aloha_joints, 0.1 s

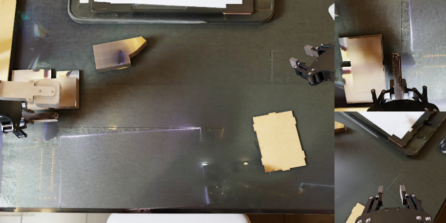R joints 96 80 -119 -112 78 23 7, 453 -228 144, 54 46 -70, 65 -76 -1, 32. L joints -30 64 42 -96 7 21 -77, 363 323 42, 1 -22 -98, -100 -5 0, 14. Camera 151 15 856, 27 2 -96, 1 -100 -2
[-0.529, 1.111, 0.739, -1.672, 0.114, 0.374, -1.350, 0.20, 1.678, 1.395, -2.076, -1.953, 1.364, 0.397, 0.114, 0.45]

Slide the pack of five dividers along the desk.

[-0.553, 1.122, 0.773, -1.669, 0.103, 0.376, -1.339, 0.00, 1.678, 1.395, -2.076, -1.953, 1.364, 0.397, 0.114, 0.46]
